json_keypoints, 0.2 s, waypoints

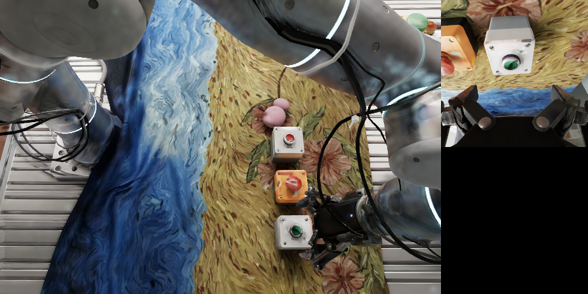R 518 -264 125, -48 -3 -87, -2 -100 4, 94. Camera 366 -352 842, -2 37 -93, 100 1 -2
{"arm": {"points": [576.5, -260.5, 230.4, 519.7, -206.8, 123.0, 517.2, -320.9, 128.0]}}

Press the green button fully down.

{"arm": {"points": [579.1, -260.5, 231.0, 522.1, -204.2, 125.0, 521.7, -318.3, 126.0]}}
